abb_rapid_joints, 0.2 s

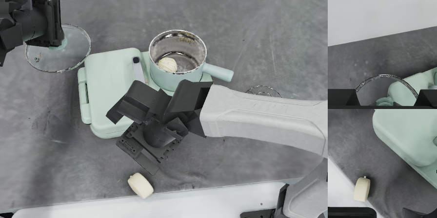R joints 61 90 72 -50 4 13, 156 -24 115, 24 28 -93, 74 -68 -2, 74. L joints -14 90 82 -27 0 0, 431 191 240, 80 -21 -57, -25 -97 0, 27. Camera -116 7 760, 52 -7 -85, -12 -99 1
T_ROB_R: MoveAbsJ [61.1,90.1,71.7,-50.4,4.0,13.1], vmax, fine, tool0;
T_ROB_R: g_MoveTo 74.0;
T_ROB_L: MoveAbsJ [-14.5,89.9,82.1,-26.9,0.2,0.1], vmax, fine, tool0;
T_ROB_L: g_MoveTo 26.6;

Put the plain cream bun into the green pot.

T_ROB_R: MoveAbsJ [66.0,90.7,71.0,-49.5,9.2,22.6], vmax, fine, tool0;
T_ROB_L: g_MoveTo 0.0;
